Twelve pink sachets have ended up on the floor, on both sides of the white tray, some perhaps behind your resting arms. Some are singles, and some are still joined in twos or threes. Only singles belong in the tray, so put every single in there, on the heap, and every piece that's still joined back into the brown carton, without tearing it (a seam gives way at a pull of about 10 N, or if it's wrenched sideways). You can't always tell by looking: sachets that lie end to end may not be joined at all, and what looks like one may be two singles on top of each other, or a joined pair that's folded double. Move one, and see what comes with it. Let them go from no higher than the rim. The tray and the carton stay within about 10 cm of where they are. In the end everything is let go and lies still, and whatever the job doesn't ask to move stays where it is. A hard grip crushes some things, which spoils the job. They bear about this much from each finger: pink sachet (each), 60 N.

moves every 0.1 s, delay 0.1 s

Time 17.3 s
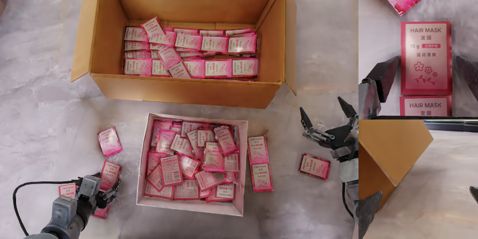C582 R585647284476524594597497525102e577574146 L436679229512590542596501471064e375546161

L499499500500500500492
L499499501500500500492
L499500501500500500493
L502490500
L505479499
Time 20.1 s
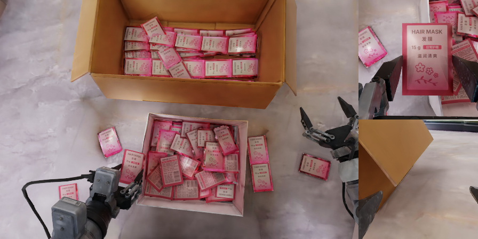C582 R585647284476524594597497525102e577574146 L466642240518586547597490480058e379549158

L553510520499498494490
L543527516497498497490
L534536514497499499490
L518532510e519517519
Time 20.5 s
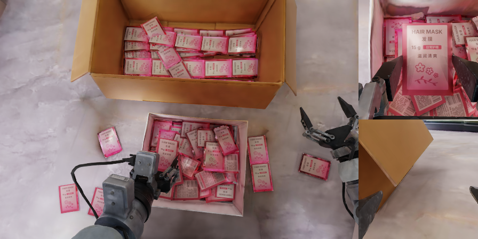C582 R585647284476524594597497525102e577574146 L487647247524585546597482483058e394565161

L508523506499500500490e507507516
L502512503499500500519
L501505500499500500519
L501501500500500500514
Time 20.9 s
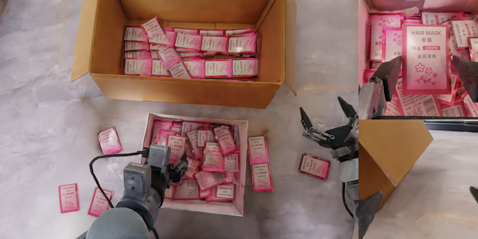C582 R585647284476524594597497525102e577574146 L490654250523586545597482484066e399569166

hold
hold
hold
hold
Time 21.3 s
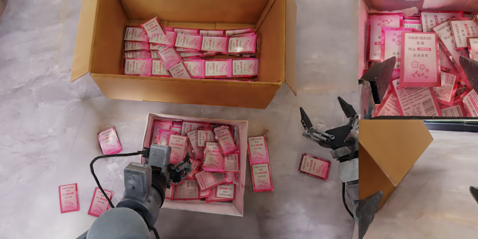C582 R585647284476524594597497525102e577574146 L490655250524586545597482484075e399569166

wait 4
L495487497
L491475493501500499500
L475466485501498499500
L460465478500497500500
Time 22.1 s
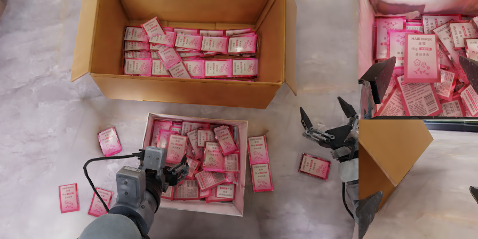C582 R585647284476524594597497525102e577574146 L487648248523586546597482485075e394565164

L448480475499496501500e455456484
L442495475498495502500e459452486
L438511473497495504500
L439518474498495504500
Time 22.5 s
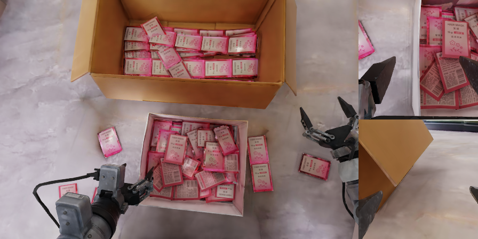C582 R585647284476524594597497525102e577574146 L465643239518587546598484491075e379549158

L439526473497495504500
L438531473496494505500
L438532474497494506500e491477490
L439533473497494506500e494481489
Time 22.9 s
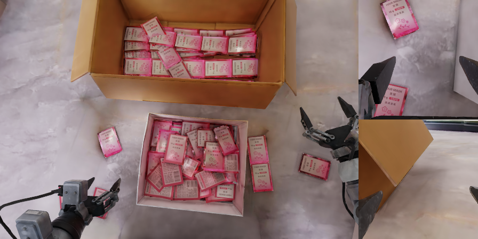C582 R585647284476524594597497525102e577574146 L441652230510588545599489500075e370535156

L438533471497494506500
L438532472497494506500
L441530470497495505500
L443528470498495505500
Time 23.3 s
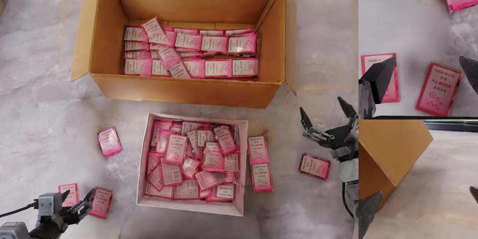C582 R585647284476524594597497525102e577574146 L418665221501590544600495508075e368530153

L457520476498496504500
L472512483498497503500
L487504493e502499494
L494501496e502499494
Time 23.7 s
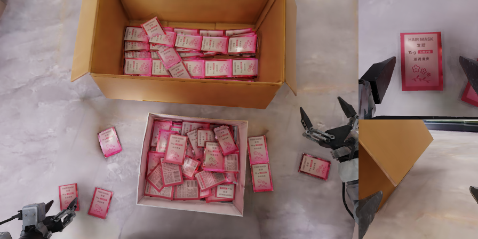C582 R585647284476524594597497525102e577574146 L403672213494591542599500513075e368528151

L499500498
hold
hold
hold
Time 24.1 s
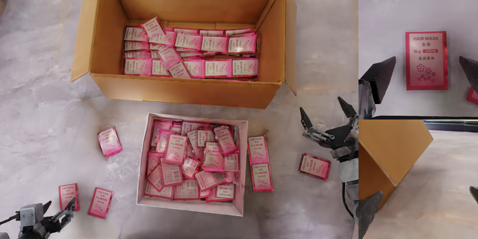C582 R585647284476524594597497525102e577574146 L402672213494591542599501514075e368528150

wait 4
L500512500
L500523500500498500500
L498521500
L498513501
L498506502500500500475
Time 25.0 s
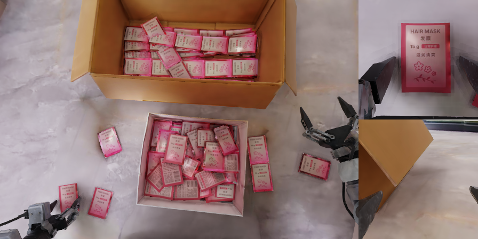C582 R585647284476524594597497525102e577574146 L403679212493591541599500516075e371533148

L499502501500500500475
L499501501500500500482
L500500499500500500492
L499499499500500500493
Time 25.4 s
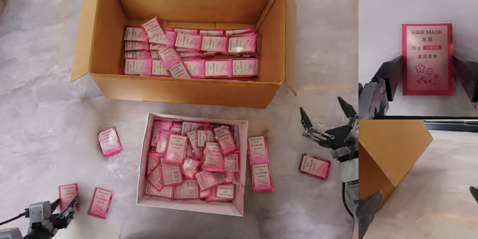C582 R585647284476524594597497525102e577574146 L403679212494591541599500515058e372534148

L499499500500500500493
L502489500
L506479501
L519469505
L530462507
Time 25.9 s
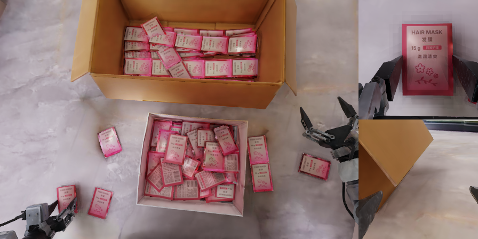C582 R585647284476524594597497525102e577574146 L404674212493591541599501515058e370531148

L524475505
L511491502e501499496
Le502501496
hold
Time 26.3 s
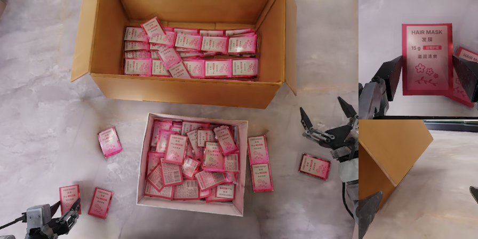C582 R585647284476524594597497525102e577574146 L411666214493591541599500515058e369528149

hold
hold
L513495504500501499490
L527491509500503498490
L547481516500507495490
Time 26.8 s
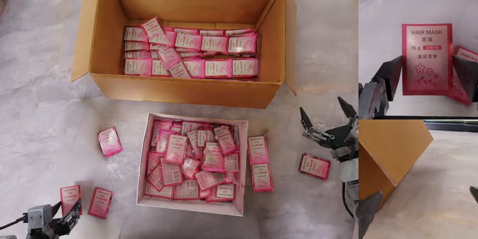C582 R585647284476524594597497525102e577574146 L414665214494591541599500514058e369528148

L557474520500509493490
L562468522500509492490
L560467522500509493490
L562467521501509492490e510519499
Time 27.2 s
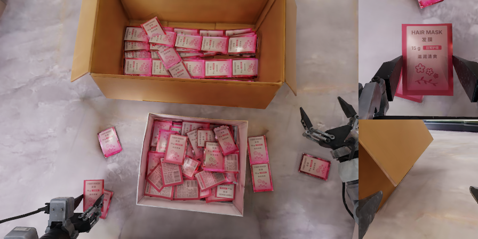C582 R585647284476524594597497525102e577574146 L435655220507592539600492502058e370532150

L562467521501508492490e513523498
L561471521501508493490
L562474522501509493490
L563487519500510494490
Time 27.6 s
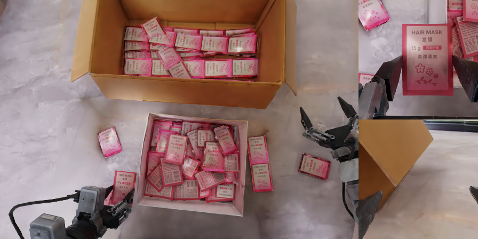C582 R585647284476524594597497525102e577574146 L460644227521591537598482489058e376542151

L563498520501510495490
L551519515500508498490
L540535511499506500490e526534531
L523534505499504501490e513520530
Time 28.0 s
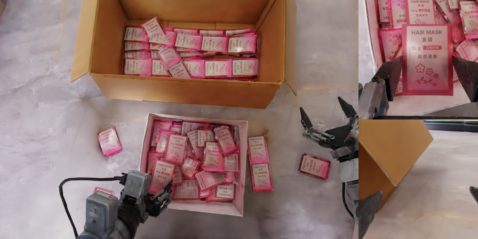C582 R585647284476524594597497525102e577574146 L484646232531589533594476477058e387558156

L511525504500503502490
L504513501500501502519
L502504501500500500519
L500500501500500500514e497499505
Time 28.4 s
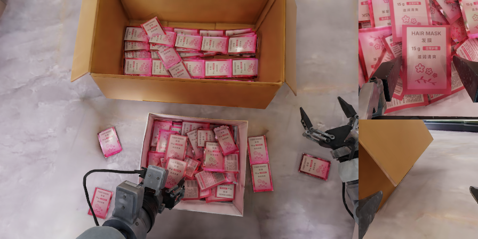C582 R585647284476524594597497525102e577574146 L489654233530590532594478474067e391563163

L498501501
L498501501
hold
hold
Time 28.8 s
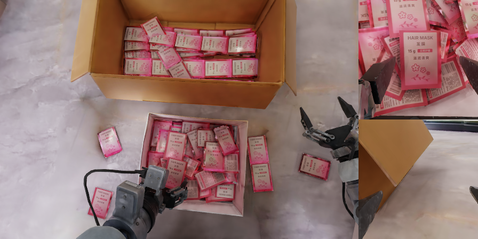C582 R585647284476524594597497525102e577574146 L489654233530590532594478474075e390563164

L498501501
L498501501
L499500501
hold
L496489498500501500500
L492477495500502499500
L478467491501503500500
L467464486500504502500e457457509
L456476483499503503500e455449511
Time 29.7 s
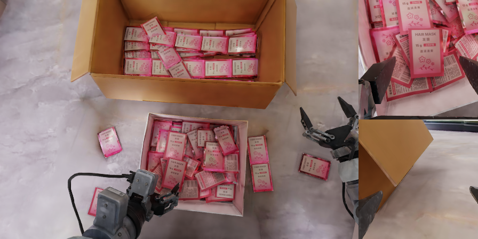C582 R585647284476524594597497525102e577574146 L482645230531590531593478471075e383555164

L450487484500503504500
L445505479498501506500
L445514479497500507500
L446525479497499508500
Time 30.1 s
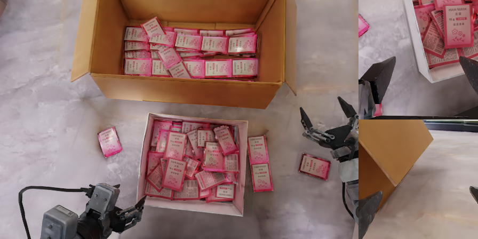C582 R585647284476524594597497525102e577574146 L462642224526592529594484469075e368535167

L446531480497499508500
L450538477497499508500
L451542477497499509500
L460545474496498508500
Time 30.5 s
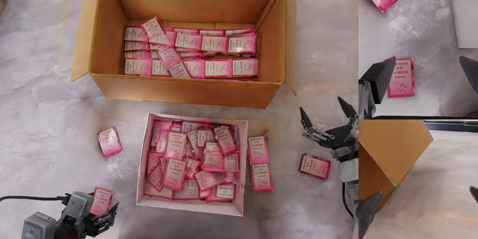C582 R585647284476524594597497525102e577574146 L441655217515595526595493470075e365528167

L467545476497498507500
L479534481498499504500
L487523486498500503500
L495511494
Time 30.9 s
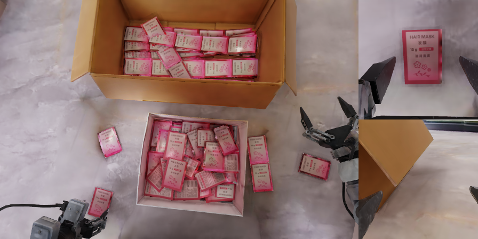C582 R585647284476524594597497525102e577574146 L430670209507597523596500472075e367532164

L499504497e502503494
Le501501495
hold
hold
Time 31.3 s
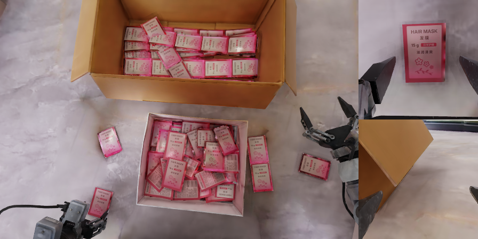C582 R585647284476524594597497525102e577574146 L429672208506597523596500472075e368534163

hold
L498512500500499500500
L497524501500498500500
L497522502
L497514502
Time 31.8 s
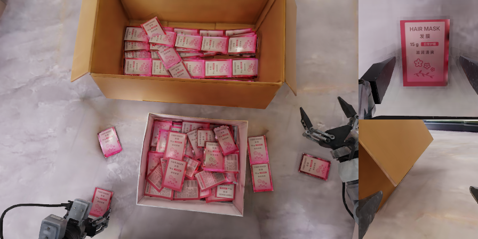C582 R585647284476524594597497525102e577574146 L429677208506597522596500473075e369537162

L499506502501500500475
L500501502501500500475
L501500501500499499482
L503499499500499499492
